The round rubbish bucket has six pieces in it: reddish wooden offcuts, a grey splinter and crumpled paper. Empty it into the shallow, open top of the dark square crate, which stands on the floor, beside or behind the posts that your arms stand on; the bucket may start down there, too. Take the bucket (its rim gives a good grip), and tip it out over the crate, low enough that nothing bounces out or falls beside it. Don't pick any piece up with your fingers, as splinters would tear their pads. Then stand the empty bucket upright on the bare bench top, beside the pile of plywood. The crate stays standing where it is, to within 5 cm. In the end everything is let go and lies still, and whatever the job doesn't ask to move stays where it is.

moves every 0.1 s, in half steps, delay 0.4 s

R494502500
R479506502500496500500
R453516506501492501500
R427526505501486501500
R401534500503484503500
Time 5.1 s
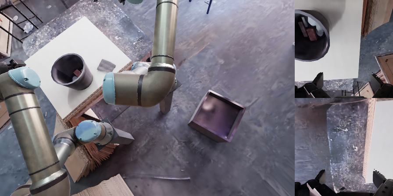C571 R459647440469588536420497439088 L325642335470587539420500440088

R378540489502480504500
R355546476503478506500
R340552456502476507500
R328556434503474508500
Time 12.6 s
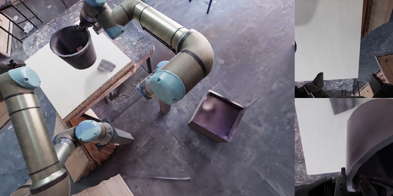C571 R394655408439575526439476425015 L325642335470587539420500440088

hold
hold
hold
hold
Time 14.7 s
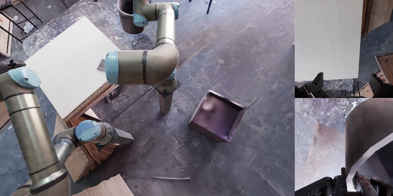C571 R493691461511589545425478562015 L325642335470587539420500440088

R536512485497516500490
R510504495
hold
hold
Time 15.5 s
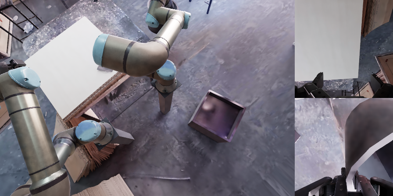C571 R522699454528590533456482588015 L325642335470587539420500440088

R553528511496520507490
R585546515493530513490
R616562514491540516490
R642580507491550519490
R665598494491558521490
R682616474492564526490
R697632449492570529490
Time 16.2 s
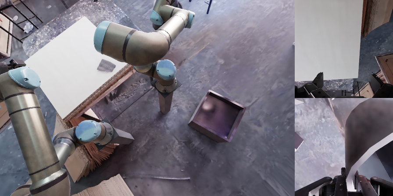C571 R535706456527593525473483595015 L325642335470587539420500440088

R700650422492576531490
R697666394494580533490
R683678365495582534490
R664688341498584534490
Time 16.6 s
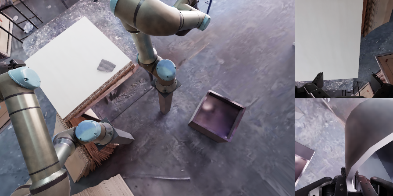C571 R567726453519598511513487598015 L325642335470587539420500440088

R638694322498586534490
R605698310501586534490
R571694306502582532490
R539688314505578532490
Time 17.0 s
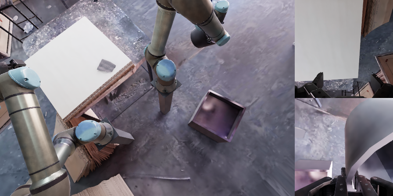C571 R601757430501600502561498579015 L325642335470587539420500440088

R511676326505574530490
R489662346506568528490
R471644368505560524490
R465622395506552520490
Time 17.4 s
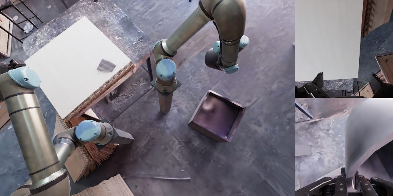C571 R616788400485599506589511543015 L325642335470587539420500440088

R461598419506542517490
R467572444505532513490
R478544468503518508490
R490518488500508503490
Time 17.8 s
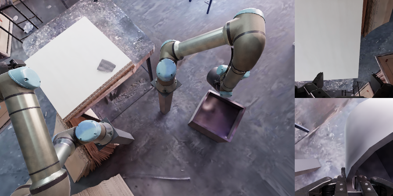C571 R613819371473594519596527501015 L325642335470587539420500440088

R497504497
hold
R496500502
R496500502
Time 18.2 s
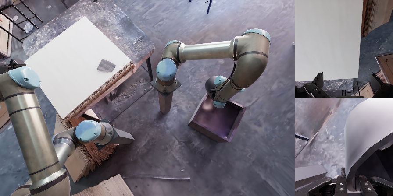C571 R609828363471592525594533488015 L325642335470587539420500440088

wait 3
R500510494510504504490
R503520489520506508490
R507526484527508509490
R507524484526508508490
R509522481527510506490
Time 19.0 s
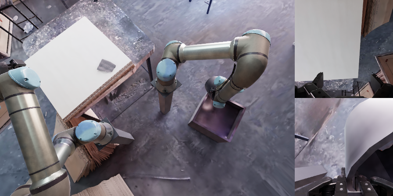C571 R609828363471592526594533488015 L325642335470587539420500440088

R511520483526510505490
R512518481527508506490
R511518483526508505490
R514518480526510505490
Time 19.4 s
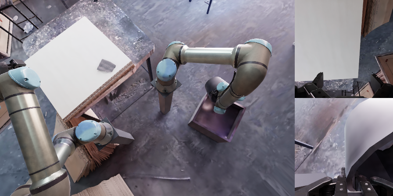C571 R610833360468585543591540489015 L325642335470587539420500440088

R512516481526510505490
R514516477528510505490
R511514480524510504490
R512514478526510502490
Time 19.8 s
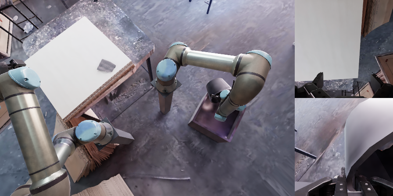C571 R612836357468577556589544491015 L325642335470587539420500440088

R512512478527510503490
R511510483521508504490
R508506486520508502490
R508506486520508502490
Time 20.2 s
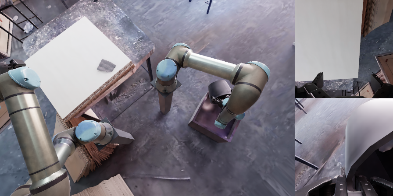C571 R614838354470566569587548492015 L325642335470587539420500440088

R511508477524510501490
R509506481523512502490
R508504483521512501490
R508504483521510501490
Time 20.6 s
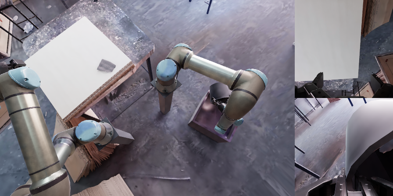C571 R616840350473553580586551495015 L325642335470587539420500440088

R508504483520510499490
R508504483520510499490
R507504484520510499490
R507504484521510498490
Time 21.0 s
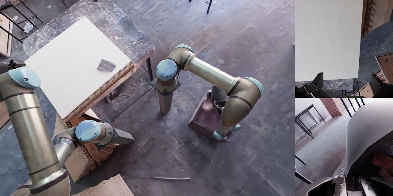C571 R618841347478542588585552496015 L325642335470587539420500440088

R504504484521510498490
R504504484520510499490
R503504489513506498490
R503504491511506500490
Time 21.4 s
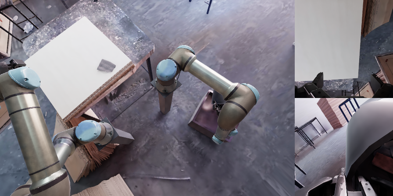C571 R619842344483531594585552498015 L325642335470587539420500440088

R503504491513508498490
R503504491513508498490
R503504491513506498490
R501504493510506498490
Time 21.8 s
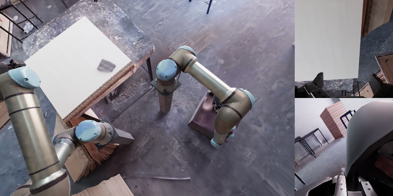C571 R619842342488522597586551499015 L325642335470587539420500440088

R501506490513506498490
R500504494510506498490
R501504493510504498490
R501502496507504498490
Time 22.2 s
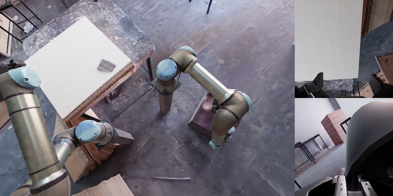C571 R620843340492514599586551500015 L325642335470587539420500440088

R500504494507504498490
R500504494507504498490
R500504494508504500490
R501502496506504500490
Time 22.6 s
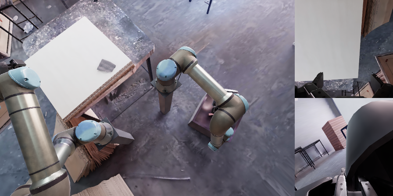C571 R620843339495509599587550500015 L325642335470587539420500440088

R500502497506504500490
R500502497507504498490
R500502494508504497490
R500502494507506498490
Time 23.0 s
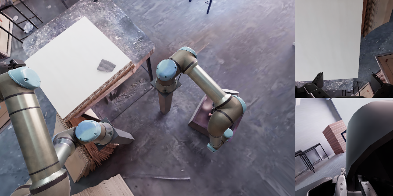C571 R620844338497504600587550500015 L325642335470587539420500440088

R500502494507506498490
R501502496507506498490
R501504496507504498490
R500502497506504500490
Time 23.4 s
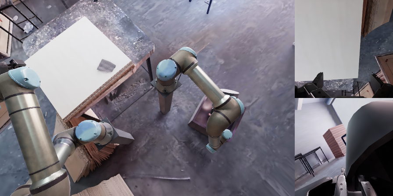C571 R620844338499500600587549500015 L325642335470587539420500440088

hold
hold
hold
hold
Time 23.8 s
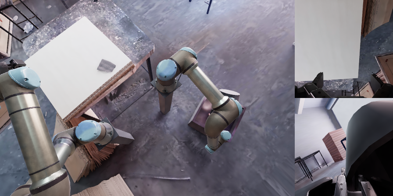C571 R620845337502496600588548500015 L325642335470587539420500440088

R496480518494492497490
R493460540488484492490
R483434564483474489490
R481428570480472486490
R473418579478470488490
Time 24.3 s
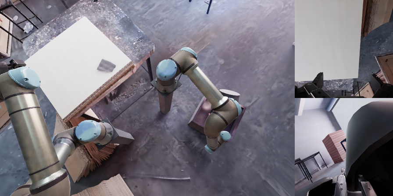C571 R620845337503496600588548500015 L325642335470587539420500440088

R468414583477470486490
R464412584477470486490
R461412585477470486490
R457414583477472486490
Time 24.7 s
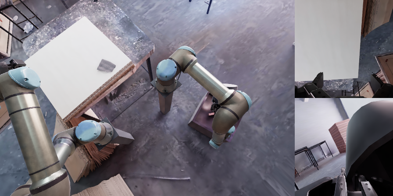C571 R617834348488506599590543508015 L325642335470587539420500440088

R454414583477472486490
R454416583476474485490
R456414582476474485490
R453414582476474485490
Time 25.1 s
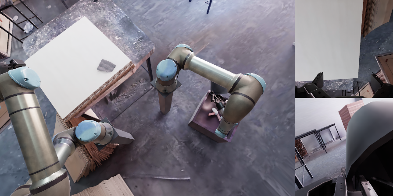C571 R610819364472521594591537519015 L325642335470587539420500440088

R453414582476474485490
R451416581475476482490
R451416581475476482490
R450416579475476479490
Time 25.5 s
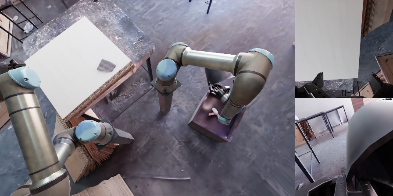C571 R601804379460537584590533529015 L325642335470587539420500440088

R449416581474476481490
R446416578475478479490
R446416578477478481490
R441418577478478479490
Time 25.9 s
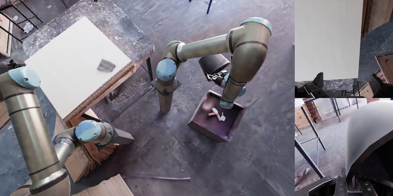C571 R591787395452556568588528539015 L325642335470587539420500440088

R438418577478478477490
R433420574479480475490
R431422573479480475490
R427424569479480475490
